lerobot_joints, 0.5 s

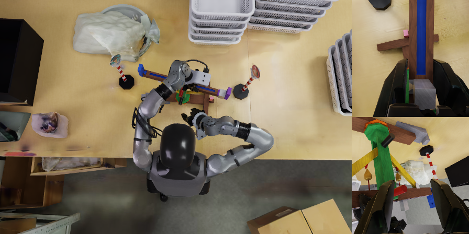R joints -108 -81 61 -44 -19 -28 53, 215 -13 251, 44 51 -74, -54 81 24, 42. L joints -121 22 -77 50 -37 35 -86, 329 -47 239, -10 -48 -87, -98 20 1, 26. Camera -48 9 1340, 21 2 -98, 10 -100 0
{"right_j1.pos": -108.3, "right_j2.pos": -80.6, "right_j3.pos": 61.4, "right_j4.pos": -44.2, "right_j5.pos": -19.4, "right_j6.pos": -28.1, "right_j7.pos": 52.9, "right_grip.pos": 51, "left_j1.pos": -120.6, "left_j2.pos": 21.6, "left_j3.pos": -77.3, "left_j4.pos": 49.8, "left_j5.pos": -36.8, "left_j6.pos": 34.6, "left_j7.pos": -85.9, "left_grip.pos": 32}

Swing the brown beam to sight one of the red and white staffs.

{"right_j1.pos": -108.3, "right_j2.pos": -80.6, "right_j3.pos": 61.4, "right_j4.pos": -44.2, "right_j5.pos": -19.4, "right_j6.pos": -28.1, "right_j7.pos": 52.9, "right_grip.pos": 52, "left_j1.pos": -121.7, "left_j2.pos": 22.0, "left_j3.pos": -76.4, "left_j4.pos": 49.9, "left_j5.pos": -36.9, "left_j6.pos": 34.6, "left_j7.pos": -84.5, "left_grip.pos": 23}
